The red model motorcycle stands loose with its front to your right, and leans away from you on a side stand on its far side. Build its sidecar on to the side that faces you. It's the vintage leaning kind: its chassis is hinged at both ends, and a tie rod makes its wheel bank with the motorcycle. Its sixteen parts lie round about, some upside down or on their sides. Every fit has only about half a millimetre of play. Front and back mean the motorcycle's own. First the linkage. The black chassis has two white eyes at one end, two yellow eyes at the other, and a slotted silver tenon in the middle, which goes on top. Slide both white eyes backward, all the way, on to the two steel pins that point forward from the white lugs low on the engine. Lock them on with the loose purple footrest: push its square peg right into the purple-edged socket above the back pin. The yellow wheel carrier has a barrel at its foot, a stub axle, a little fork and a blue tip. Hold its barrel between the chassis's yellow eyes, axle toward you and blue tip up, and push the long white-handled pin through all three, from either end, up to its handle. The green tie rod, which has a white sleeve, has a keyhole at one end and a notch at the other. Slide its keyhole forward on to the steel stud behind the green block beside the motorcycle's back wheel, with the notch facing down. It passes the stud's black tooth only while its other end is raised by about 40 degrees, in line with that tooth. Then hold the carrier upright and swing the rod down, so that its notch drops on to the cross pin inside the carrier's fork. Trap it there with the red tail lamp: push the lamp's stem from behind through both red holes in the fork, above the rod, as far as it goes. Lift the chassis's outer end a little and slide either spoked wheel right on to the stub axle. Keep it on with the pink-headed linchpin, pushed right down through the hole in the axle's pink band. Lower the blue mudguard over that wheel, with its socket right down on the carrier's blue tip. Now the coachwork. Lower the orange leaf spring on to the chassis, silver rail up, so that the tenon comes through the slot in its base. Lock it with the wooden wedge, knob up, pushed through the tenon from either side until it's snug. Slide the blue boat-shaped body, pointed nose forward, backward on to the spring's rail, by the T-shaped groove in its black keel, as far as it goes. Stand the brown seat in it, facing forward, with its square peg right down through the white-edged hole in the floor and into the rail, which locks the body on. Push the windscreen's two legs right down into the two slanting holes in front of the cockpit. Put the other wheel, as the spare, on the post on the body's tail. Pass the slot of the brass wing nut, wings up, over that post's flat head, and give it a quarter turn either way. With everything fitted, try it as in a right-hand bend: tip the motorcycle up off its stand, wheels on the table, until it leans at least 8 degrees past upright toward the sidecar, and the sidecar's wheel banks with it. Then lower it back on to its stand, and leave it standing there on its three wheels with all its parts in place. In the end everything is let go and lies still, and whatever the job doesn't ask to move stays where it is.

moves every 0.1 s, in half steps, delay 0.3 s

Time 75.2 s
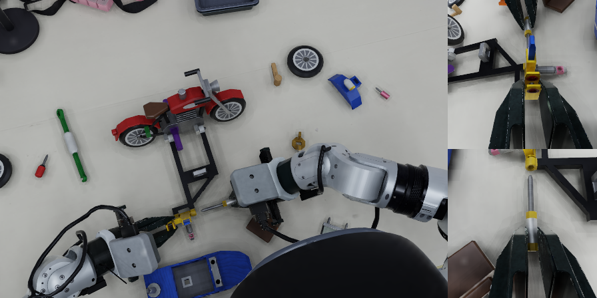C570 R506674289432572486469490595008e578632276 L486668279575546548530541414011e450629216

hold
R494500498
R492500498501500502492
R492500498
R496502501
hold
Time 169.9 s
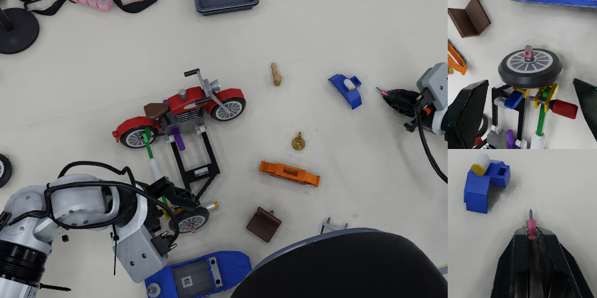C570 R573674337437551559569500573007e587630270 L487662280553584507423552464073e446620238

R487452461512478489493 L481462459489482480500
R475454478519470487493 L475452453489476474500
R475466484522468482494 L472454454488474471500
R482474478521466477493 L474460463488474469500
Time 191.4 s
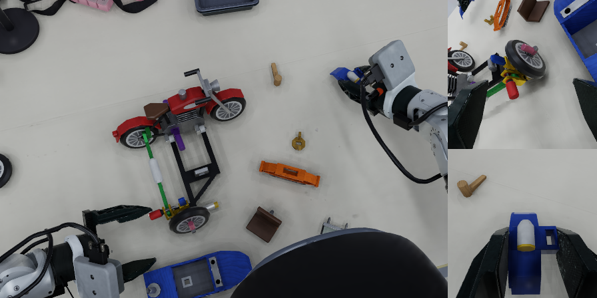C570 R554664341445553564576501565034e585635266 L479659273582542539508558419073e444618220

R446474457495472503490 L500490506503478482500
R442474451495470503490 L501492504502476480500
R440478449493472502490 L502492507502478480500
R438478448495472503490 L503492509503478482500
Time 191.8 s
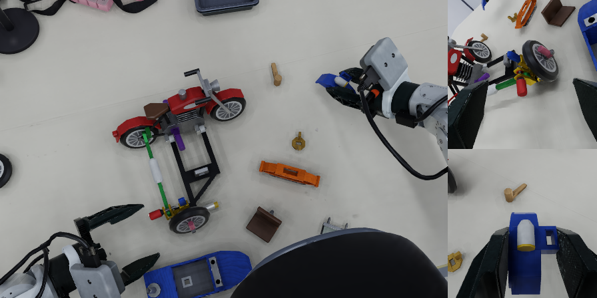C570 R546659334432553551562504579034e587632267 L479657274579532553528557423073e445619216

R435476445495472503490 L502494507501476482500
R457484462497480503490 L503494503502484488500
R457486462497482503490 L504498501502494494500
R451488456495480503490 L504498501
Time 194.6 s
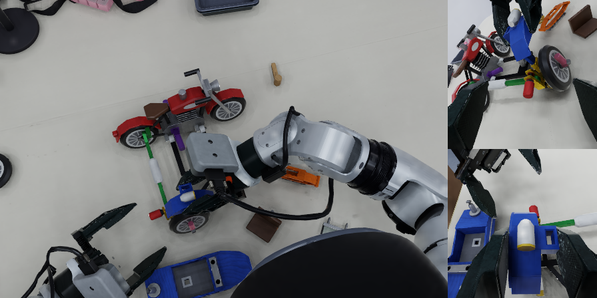C570 R488652283422552465471519594034e564633282 L479656276571520568551552431073e446620212

R489510495499492502490
R491508495499494502490
R494502498
R496498499
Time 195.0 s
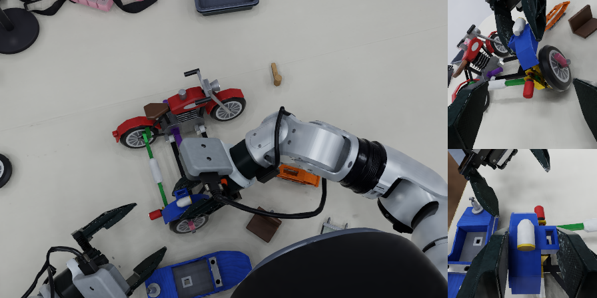C570 R487654282424552460466520592034e562633282 L479656276571520567551552431073e446620212

R496496499
R496496501
R496496501
R498496501
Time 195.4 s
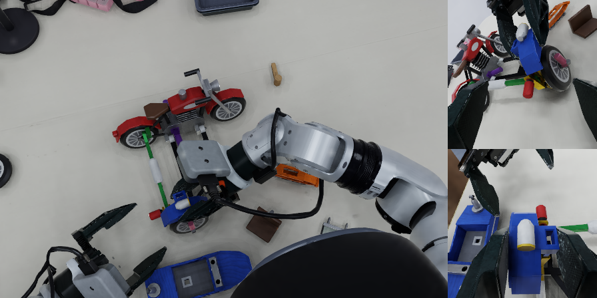C570 R486655281425551459464520591034e562633282 L479656276571520567551552431073e446620212

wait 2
R499500502498498501490
R501504502496496501490
R503506503
R502506501
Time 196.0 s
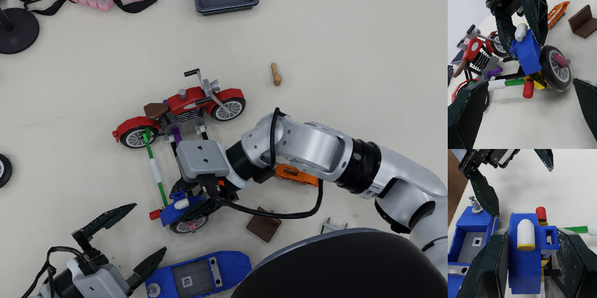C570 R486655281425551458463520591034e561633282 L479656276571520567551552431073e446620212

R502506499
R502506499
R501506498
R502508499
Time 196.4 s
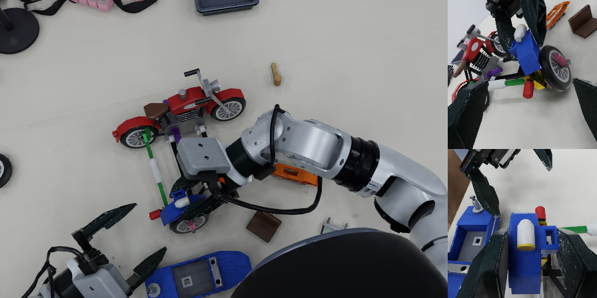C570 R486655282425550457462521590034e561633283 L479656276571520567551552431073e446620212

R502508499
R503506497
R503506497
R503508497
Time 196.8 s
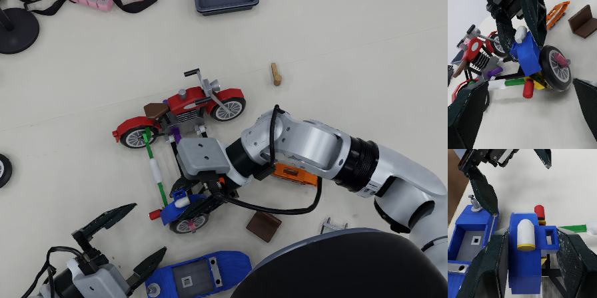C570 R486656282425550457462521590034e561633283 L479656276571520567551552431073e446620212

R501508496
R501506498
R501506498
R501508498
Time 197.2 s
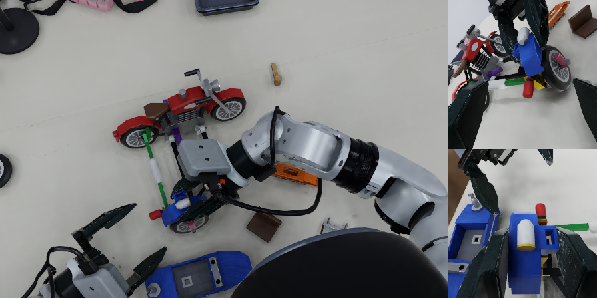C570 R486656282425550456462521590034e561633282 L479656276571520567551552431073e446620212

R501506498
R501504498
hold
hold
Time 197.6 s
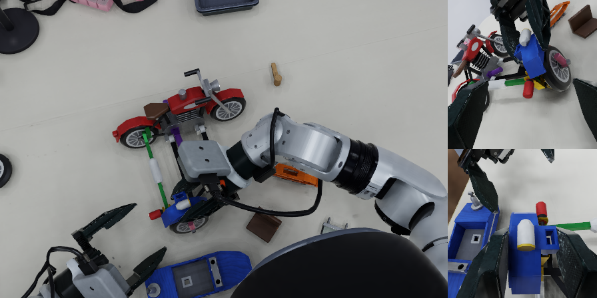C570 R487657282425550456462521590034e561634282 L479656276571520567551552431073e446620212

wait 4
R501506498
R501510498
R501512498
R501514498
R501514498
R501514498
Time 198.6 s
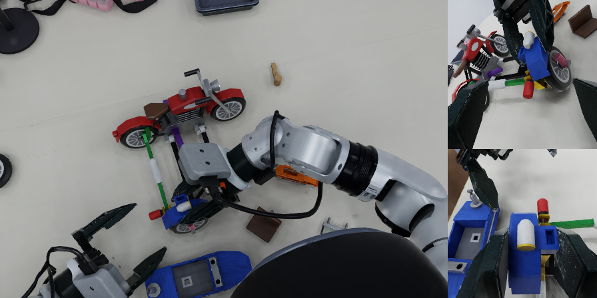C570 R487659281425550456462521590034e562634281 L479656276571520567551552431073e446620212

R500510500
R502506501
hold
hold
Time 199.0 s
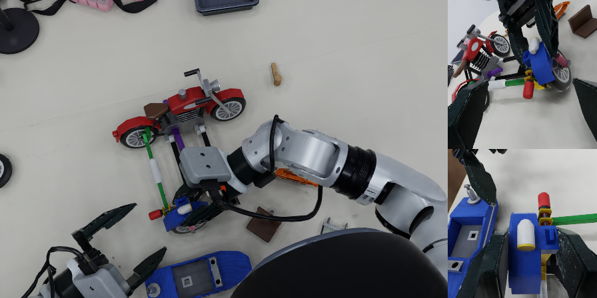C570 R487661281425550456462521590034e562635281 L479656276571520567551552431073e446620212

hold
R502500501501502498514
R502500501501502498510
R500500500501502498507
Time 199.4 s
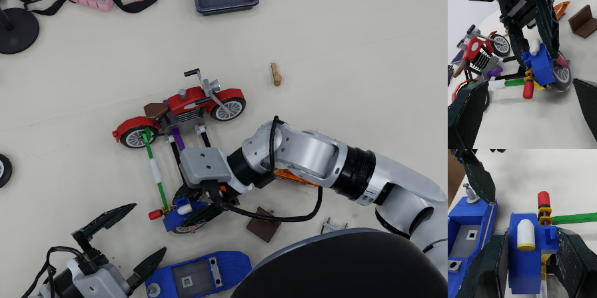C570 R487661281425550457462521590034e562635281 L479656276571520567551552431073e446620212

hold
hold
hold
hold
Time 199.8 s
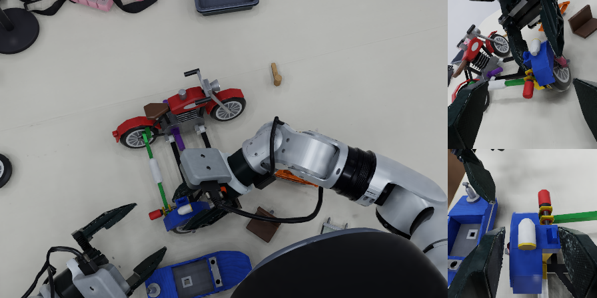C570 R487661281425551457463521590044e562635281 L479656276571520567551552431073e446620212

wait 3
R508494507
R516488509
R520486510
R517486505
R515488505
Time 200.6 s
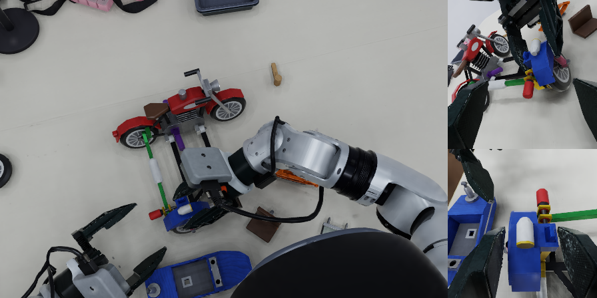C570 R488661281425551458463521591044e562635281 L479656276571520567551552431073e446620212

R515488505
R513490504
R513490504
R510492503
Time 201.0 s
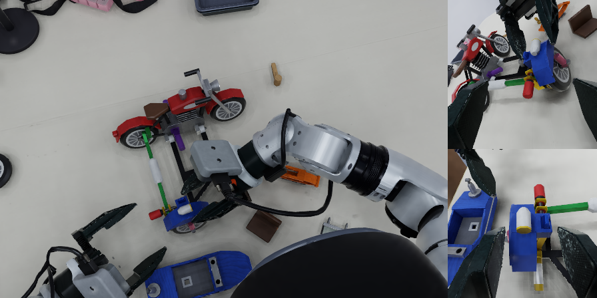C570 R491659283425552458463520591044e565634281 L479656276571520567551552431073e446620212

R506496502
hold
hold
hold
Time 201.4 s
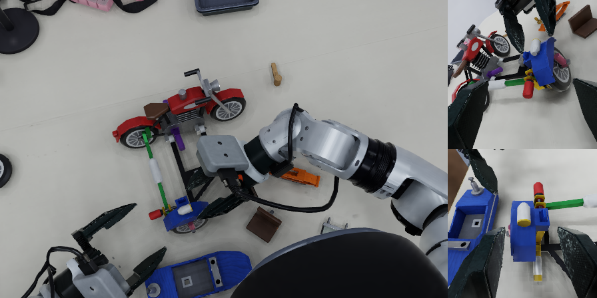C570 R492658284425551458463520591044e566633281 L479656276571520567551552431073e446620212

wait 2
R510494503500504500488
R520490504501508498488
R533492508506516493493
R541494510509522490500
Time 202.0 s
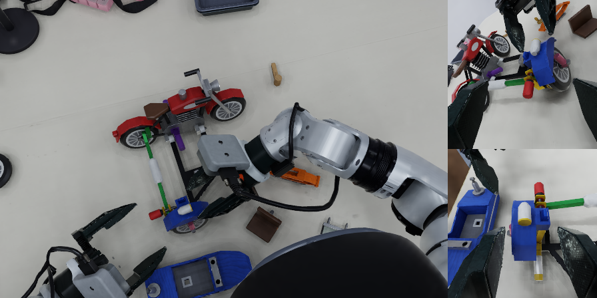C570 R493658284425551458463521591041e567633281 L479656276571520567551552431073e446620212

R556498517512528489500
R567500520512532489500
R552498516511524493500
R553498518511524493500
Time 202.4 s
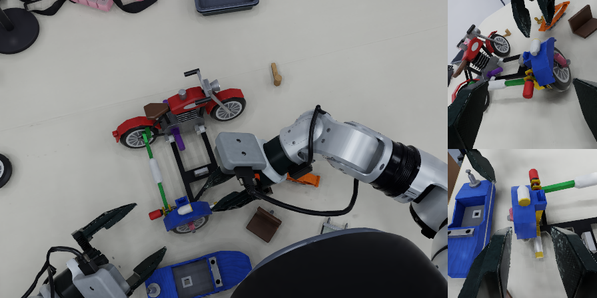C570 R499657286424556467474519595033e573632279 L479656276571520567551552431073e446620212

R562502523511526491500
R565506521512526489500
R562506523513526491500
R564508523511526491500
